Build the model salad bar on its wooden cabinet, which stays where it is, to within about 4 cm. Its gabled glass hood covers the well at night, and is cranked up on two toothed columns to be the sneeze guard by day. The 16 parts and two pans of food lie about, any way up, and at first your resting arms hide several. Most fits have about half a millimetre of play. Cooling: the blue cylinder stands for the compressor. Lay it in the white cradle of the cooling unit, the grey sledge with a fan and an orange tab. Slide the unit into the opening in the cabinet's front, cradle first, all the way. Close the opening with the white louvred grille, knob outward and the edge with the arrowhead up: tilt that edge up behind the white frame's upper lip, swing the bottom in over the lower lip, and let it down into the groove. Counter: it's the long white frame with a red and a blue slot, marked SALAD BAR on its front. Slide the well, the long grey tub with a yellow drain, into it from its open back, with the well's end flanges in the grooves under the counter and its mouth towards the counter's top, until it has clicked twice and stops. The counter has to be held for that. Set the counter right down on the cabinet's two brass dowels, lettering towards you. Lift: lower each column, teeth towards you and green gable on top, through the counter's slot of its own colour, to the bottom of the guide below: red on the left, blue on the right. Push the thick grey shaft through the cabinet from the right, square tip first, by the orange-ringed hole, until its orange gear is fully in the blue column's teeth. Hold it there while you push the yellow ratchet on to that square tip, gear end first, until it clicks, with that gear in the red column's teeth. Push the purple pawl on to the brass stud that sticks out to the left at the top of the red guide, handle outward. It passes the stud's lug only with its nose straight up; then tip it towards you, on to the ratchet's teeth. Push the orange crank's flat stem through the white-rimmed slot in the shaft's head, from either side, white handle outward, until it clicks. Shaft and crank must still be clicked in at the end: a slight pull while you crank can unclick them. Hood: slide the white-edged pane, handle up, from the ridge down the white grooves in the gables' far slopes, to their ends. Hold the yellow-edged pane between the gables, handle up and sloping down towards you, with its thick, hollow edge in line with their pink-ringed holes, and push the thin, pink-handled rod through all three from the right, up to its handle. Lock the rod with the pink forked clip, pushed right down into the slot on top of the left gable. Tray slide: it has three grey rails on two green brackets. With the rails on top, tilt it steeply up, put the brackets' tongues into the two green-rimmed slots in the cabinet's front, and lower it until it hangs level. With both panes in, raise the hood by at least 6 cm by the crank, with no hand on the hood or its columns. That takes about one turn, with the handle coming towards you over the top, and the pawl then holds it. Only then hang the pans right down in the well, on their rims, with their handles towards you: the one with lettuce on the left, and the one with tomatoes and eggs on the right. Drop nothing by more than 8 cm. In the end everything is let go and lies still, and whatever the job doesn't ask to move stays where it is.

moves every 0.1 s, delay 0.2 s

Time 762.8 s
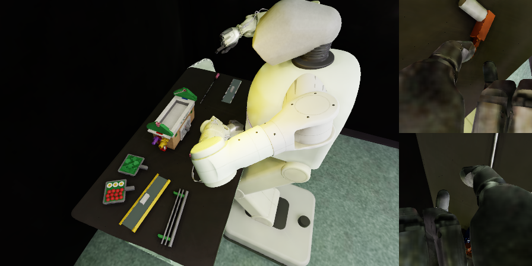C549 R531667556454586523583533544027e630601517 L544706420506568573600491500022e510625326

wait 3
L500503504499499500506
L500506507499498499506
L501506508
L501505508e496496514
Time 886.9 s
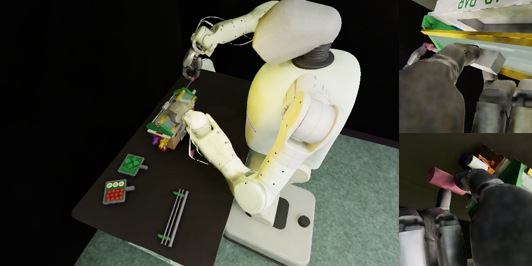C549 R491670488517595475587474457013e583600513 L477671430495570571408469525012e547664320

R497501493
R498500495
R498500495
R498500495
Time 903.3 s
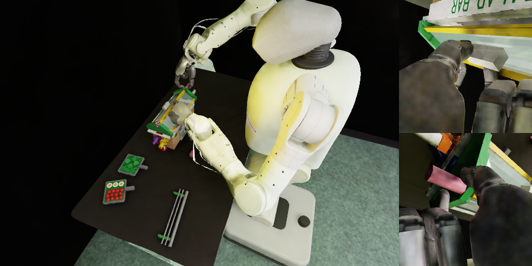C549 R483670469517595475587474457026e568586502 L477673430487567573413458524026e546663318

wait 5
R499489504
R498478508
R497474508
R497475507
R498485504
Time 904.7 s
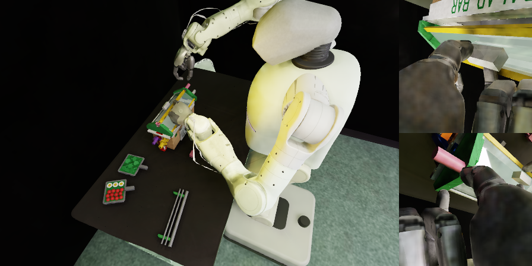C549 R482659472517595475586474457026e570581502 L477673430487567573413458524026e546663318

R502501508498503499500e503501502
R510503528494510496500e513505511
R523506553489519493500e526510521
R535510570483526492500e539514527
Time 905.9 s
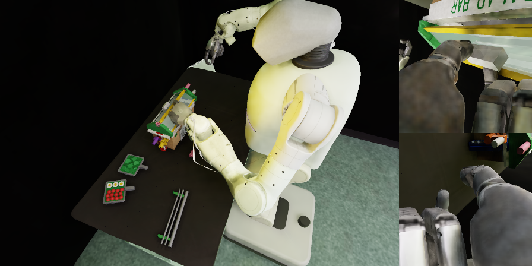C549 R518667525490563423534429438027e605594518 L477673430487567573413458524026e546663318

hold
hold
hold
L501493490
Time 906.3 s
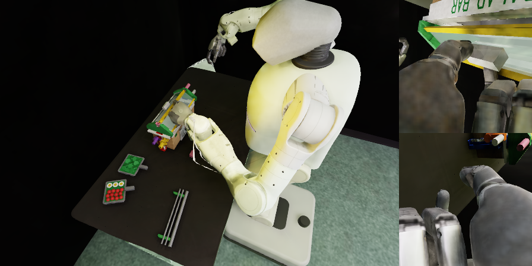C549 R520667526488561422532428439027e607594519 L477673430487567573413458524026e547662317

L503487481
L503485478
L503484479
L502491488
L501499497
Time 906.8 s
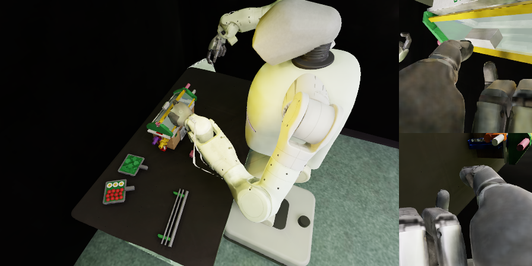C549 R520667526488561422532428439027e607594519 L478666423487567573413457524026e548660312

hold
hold
L505513487495500497500e503494489
L517536458482499491500e507479466
L529549437472499487500e509465453
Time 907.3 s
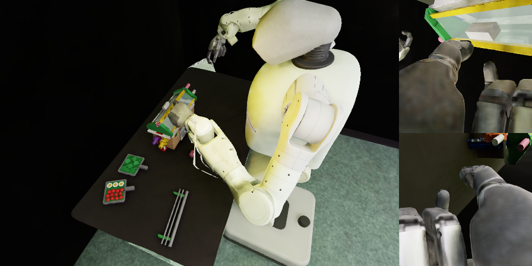C549 R520667526488561422532428439027e607594519 L479666420488568572412458524026e549657308

L526538448476501490500e506468464
L512516477489501496500e502485485
L502503495
hold
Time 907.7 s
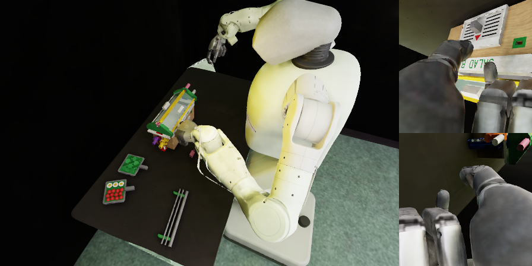C549 R520667526488561422532428439027e607594519 L488681400499588548408480534026e551648294

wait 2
L501523492491499498500e499502503
L503563474474497496500e495506508
L504566469471497497500e494507509
L503530485486499499500e497503505
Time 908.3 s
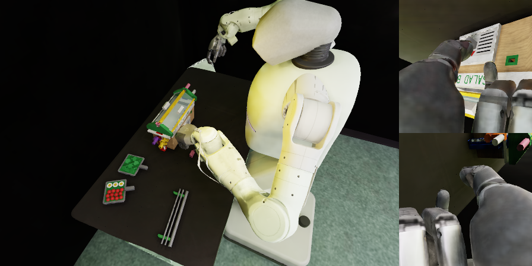C549 R520667526488561422532428439027e607594519 L488691396500593536407487535026e551647294

L501505498
hold
hold
hold
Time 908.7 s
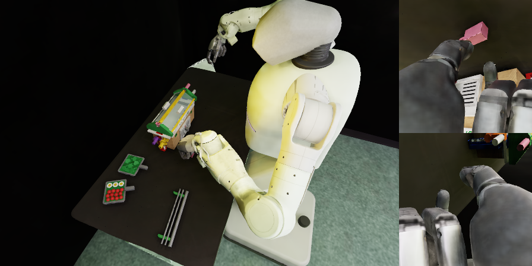C549 R520667526488561422532428439027e607594519 L490703390502598517406496535026e550649296

L499504500
L500509500
L500510501
L501509501
L500507500
L500507500
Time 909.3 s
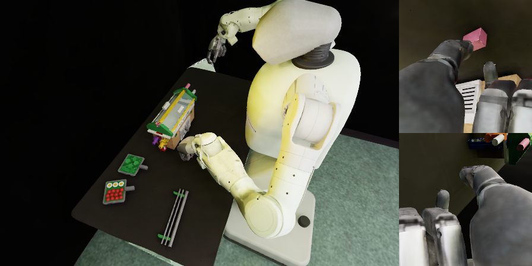C549 R520667526488561422532428439027e607594519 L489706390502598517406495534026e550650297

L501505501
L501505501
L500505501
L500505501
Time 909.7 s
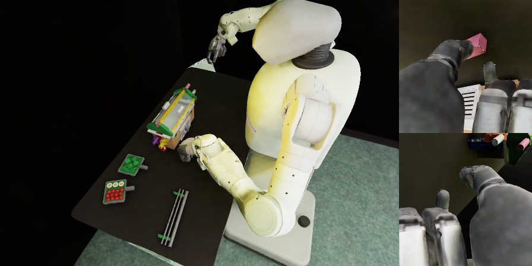C549 R520667526488561422532428439027e607594519 L489708391502598518406495535026e550650298

L500504501
L500504501
L500504501
L500503501
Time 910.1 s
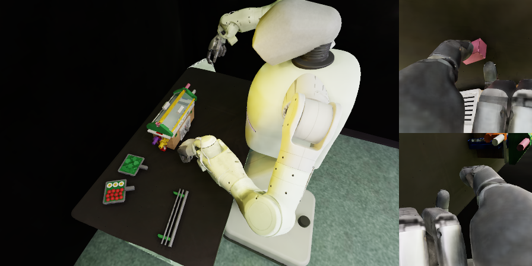C549 R520667526488561422532428439027e607594519 L489711391502598517406495534026e550651298

L500503501
L500503501
L500502501
L500502501
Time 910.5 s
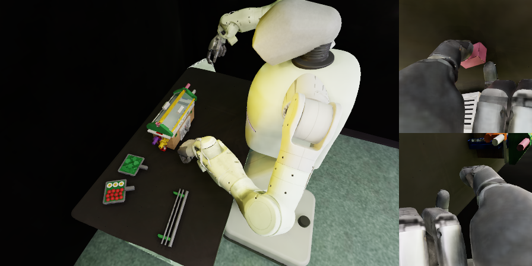C549 R520667526488561422532428439027e607594519 L490712391502598517406495534026e550651299

L500503501
L500503501
L500502502500501500490e495498500
L500501503500501500490e494498501
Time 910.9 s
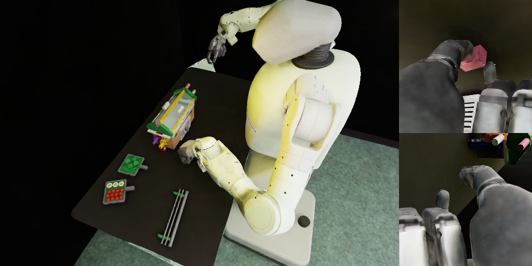C549 R520667526488561422532428439027e607594519 L490713391502598517406495534026e550652299

L499501502
L500501502500500500484
L500500501500500500483
L499499500500500500491
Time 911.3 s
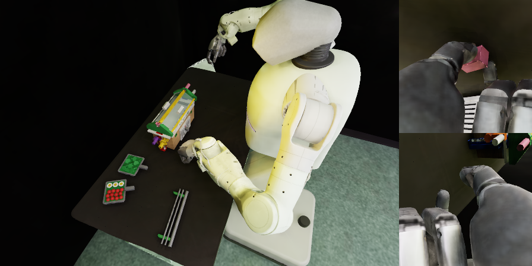C549 R520667526488561422532428439027e607594519 L490714392502598517407496535014e549652299

L499500500500500500491
L500500500500500500491
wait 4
L500496500
L500493500
L500484500
L500476500
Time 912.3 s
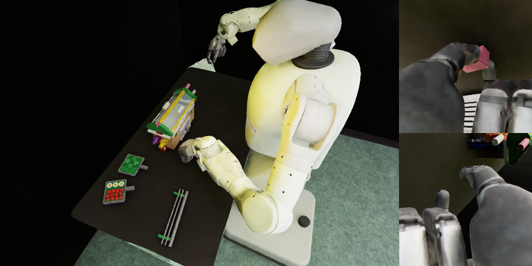C549 R520667526488561422532428439027e607594519 L490713392502598518407495535012e549651299

L499485499
L499496499
hold
hold
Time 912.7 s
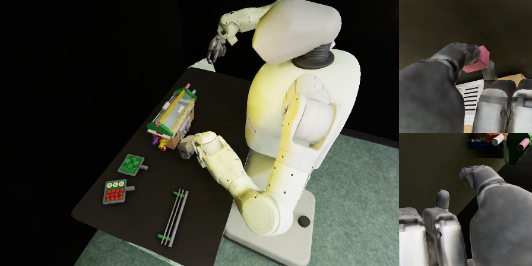C549 R520667526488561422532428439027e607594519 L490706392502598518407495535012e548650298

hold
L500500501501500499491e500500501
L502498505503499497491e499501501
L504495509506499494491e498500502
L505491514509498492491e497500502
L506487517511498490491e497500502
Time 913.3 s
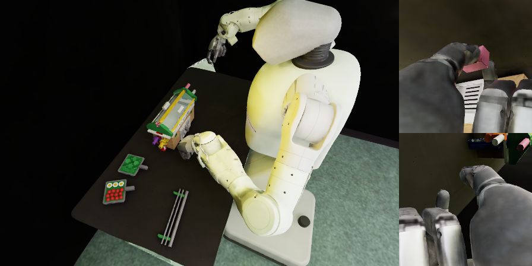C549 R520667526488561422532428439027e607594519 L490706394505598521406498535012e548650298

L507483520514498488491e497501502
L507479523516497487491e496500503
L507475524517497486491e495500503
L506470525519497485491e495500503
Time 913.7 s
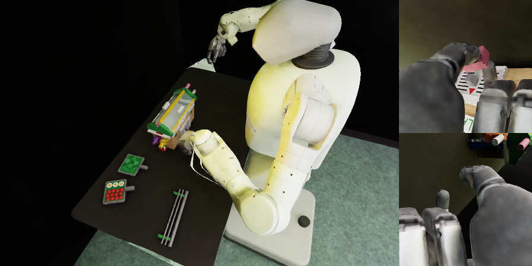C549 R520667526488561422532428439027e607594519 L493700401520590539406507532012e547650299

L505466525520496484491e495500504
L503462523520496484491e495500504
L501459521520496484491e495500504
L499458519520496484491e495500504
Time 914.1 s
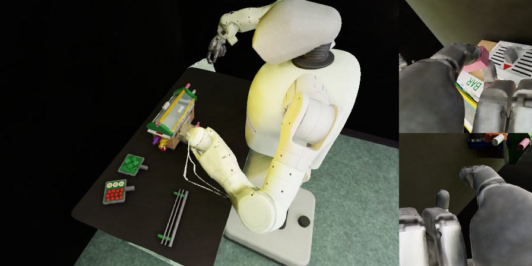C549 R520667526488561422532428439027e607594519 L496686412536568563407521531011e545650300

L497458516519497484491e495500504
L495459513518497485491e495500504
L494461510516497487491e495499503
L494465507514497488491e496499502
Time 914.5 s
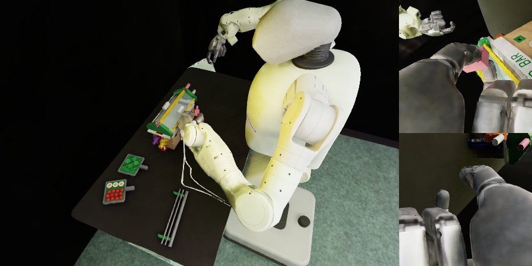C549 R520667526488561422532428439027e607594519 L496668420546536581412534534011e543650302

L494470505513497490491e497500502
L495476504510498492491e498500502
L495482502507499494491e498500502
L497489501504499496491e499500501
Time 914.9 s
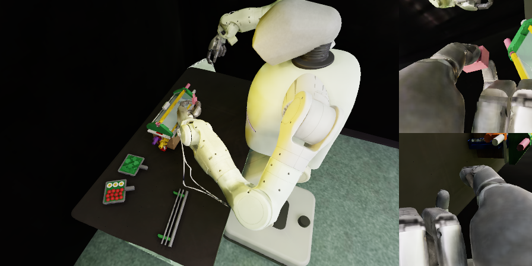C549 R520667526488561422532428439027e607594519 L494654423546511588417541538011e541649302

L499496501e500500500
hold
hold
hold
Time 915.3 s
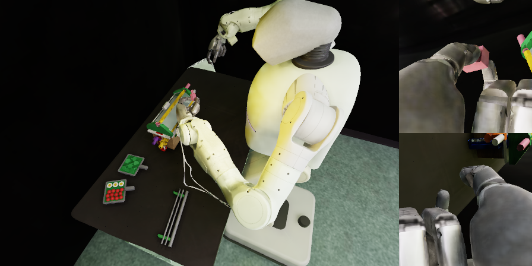C549 R520667526488561422532428439027e607594519 L493650423546504589419543540011e541649303

hold
L499499500e500500500
L499497500502500499491e500500500
L498495500503499497491e500500500
L497492500504498496491e500500500
L496490499506498494491e500500500
L495487499507498493491e500500500
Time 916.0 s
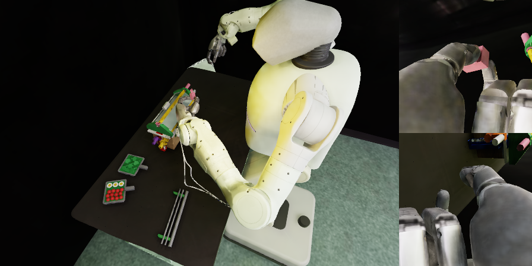C549 R520667526488561422532428439027e607594519 L492649423545500589420544540011e541649303

L493486498508497492491e500500500
L491484497509497490491e500500500
L489483497510497489491e500501501
L488481496511496488491e500501501
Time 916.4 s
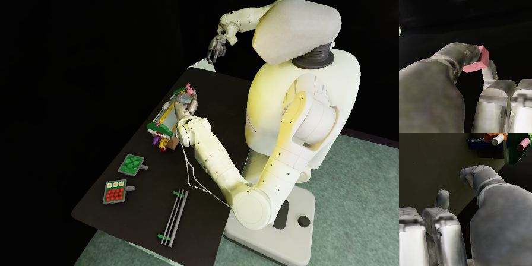C549 R520667526488561422532428439027e607594519 L489643422541484590424549543011e541649303

L486481494512495487491e500500500
L483482492512495486491e500500500
L481483491512494485491e500500500
L479483490513494484491e500500500
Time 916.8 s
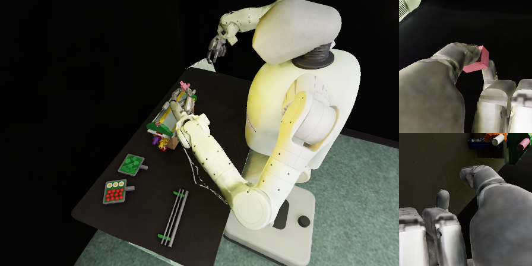C549 R520667526488561422532428439027e607594519 L484635420530462588431555547011e541650303

L478484488513494483491e500501501
L476486486513494482491e500501500
L474490485513494481491e500500500
L473493484513493480491e500500501
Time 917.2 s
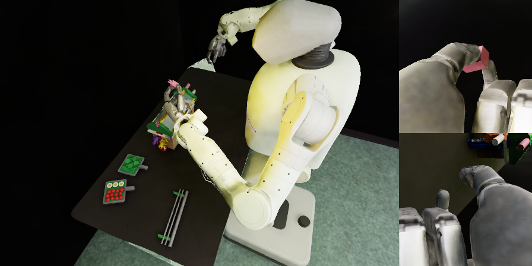C549 R520667526488561422532428439027e607594519 L474628415509441580441561553011e541650303

L473495484513493480491e500501501
L473499483513493479491e500501501
L473502483512494479491e500500500
L475506483512495478491e500500500
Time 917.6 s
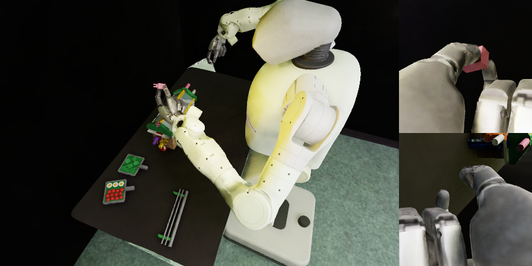C549 R520667526488561422532428439027e607594519 L463625408481427566455566560011e541650304

L476509483512494477491e500500500
L478513485511495477491e500501501
L480515487511496478491e500501501
L482517488511496477491e500501501
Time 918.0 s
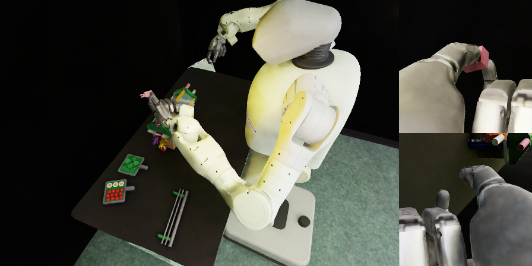C549 R520667526488561422532428439027e607594519 L452628401451428549473566570011e541650304

L485518489510497477491e500500500
L489520491510499477491e500500500
L492520494510499478491e500500500
L494521496509500478491e500501501
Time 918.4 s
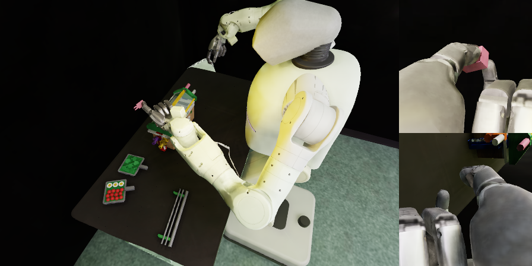C549 R520667526488561422532428439027e607594519 L445636396426443536492560580011e541650304

L497520498509501479491e500501501
L500518499509501479491e500500500
L503518501509502480491e500500500
L504516503509503482491e500500500
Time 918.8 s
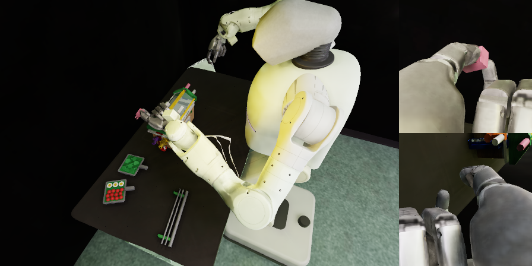C549 R520667526488561422532428439027e607594519 L443645395411466529511547587011e541650304

L506514504508503482491e500501501
L507511504508503483491e500501501
L508509505508504484491e500500500
L509508506507504485491e500500500
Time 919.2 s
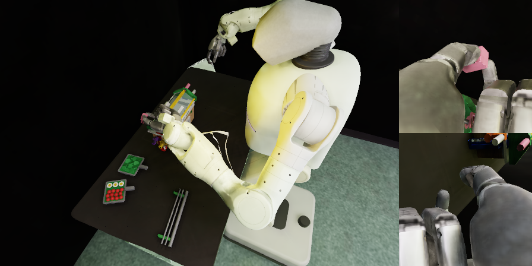C549 R520667526488561422532428439027e607594519 L445651396405488530526530592011e541651304

L509505506507504487491e500500500
L509504506507504488491e501500500
L509503505507504489491e501501500
L509501505506504491491e501500500
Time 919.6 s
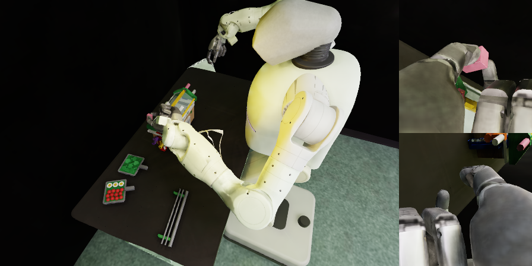C549 R520667526488561422532428439027e607594519 L449654399407505536536512592011e541651304

L508501504505504492491e500500500
L506500504504503493491e500500500
L505499503504502494491e500500500
L505499503503502496491e500500500
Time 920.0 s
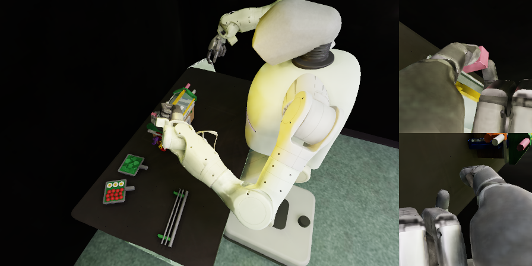C549 R520667526488561422532428439027e607594519 L453655401411514542543499590011e541651304

L503500501502502497491e500500500
L502500501e500500500
Le500500500
hold
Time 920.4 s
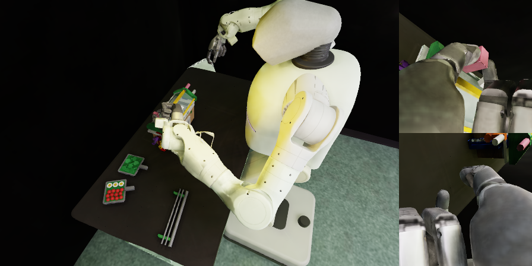C549 R520667526488561422532428439027e607594519 L455654402413518546545493589011e541651305

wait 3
L500502499
L500503499
L500504499
L500503500
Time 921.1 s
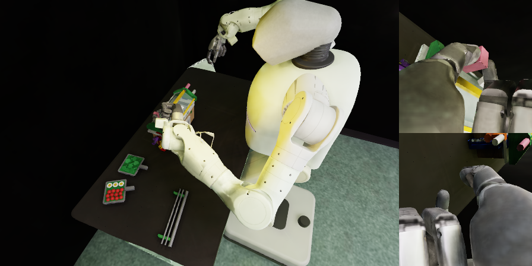C549 R520667526488561422532428439027e607594519 L455655402413518546545493589011e541651305

L500503500501499500491
L500504499
L500504499
L500503499
